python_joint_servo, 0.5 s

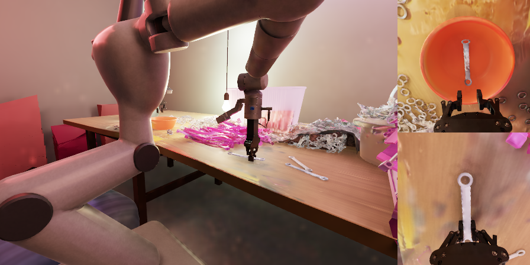R joints 101 79 -130 -122 1 32 60, 277 -315 20, 1 -4 -100, 98 20 1, 13. L joints -108 69 121 -74 -10 -4 -78, 407 498 118, 0 0 -100, -100 7 0, 28. Camera -311 -681 244, 66 72 -20, 74 -67 0
right.servo_j([1.760, 1.387, -2.264, -2.135, 0.014, 0.556, 1.052])
right.gripper.move(0.013)
left.servo_j([-1.883, 1.203, 2.107, -1.290, -0.168, -0.062, -1.364])
left.gripper.move(0.028)

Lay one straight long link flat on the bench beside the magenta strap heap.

right.servo_j([1.745, 1.376, -2.270, -2.122, 0.019, 0.557, 1.033])
right.gripper.move(0.007)
